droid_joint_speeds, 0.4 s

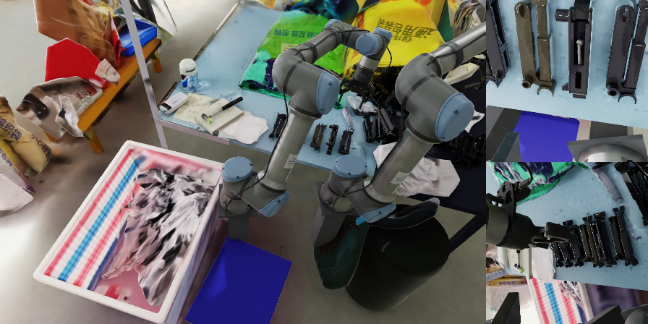R joints -156 -101 -63 -138 128 -41, 206 -592 1213, 38 64 -66, -44 -51 -74, 88. L joints -132 -120 -66 -109 90 -26, 335 -282 967, -32 28 -90, -33 -93 -17, 87. Camera -750 211 1968, 62 -2 -79, -3 -100 0

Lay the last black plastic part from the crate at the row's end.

[0.00, 0.00, 0.00, 0.00, 0.00, 0.00, 0.00, 0.00, -0.01, 0.01, 0.00, 0.00, 0.00, 0.00]
